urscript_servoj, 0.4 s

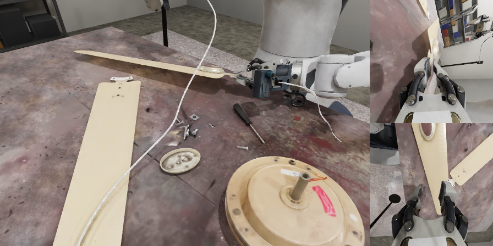R joints -104 51 89 -115 -32 -50 -7, 346 -253 199, 6 41 -91, 98 16 14, 41. L joints 103 -53 -53 -112 3 -12 -21, 289 4 57, 41 -89 -18, -26 -30 92, 6. Camera 806 355 384, -51 -57 -65, -74 67 0
servoj([-1.8154, 0.8917, 1.5594, -2.0144, -0.5594, -0.8677, -0.1186]) # right
rq_move(172) # right
servoj([1.8001, -0.9266, -0.9302, -1.9581, 0.0482, -0.2158, -0.3604]) # left
rq_move(244) # left

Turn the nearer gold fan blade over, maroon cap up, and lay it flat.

servoj([-1.8160, 0.9604, 1.5244, -2.0103, -0.5792, -0.8309, -0.2034]) # right
rq_move(171) # right
servoj([1.7907, -0.9433, -0.9335, -2.0219, -0.0813, 0.1132, -0.4322]) # left
rq_move(255) # left
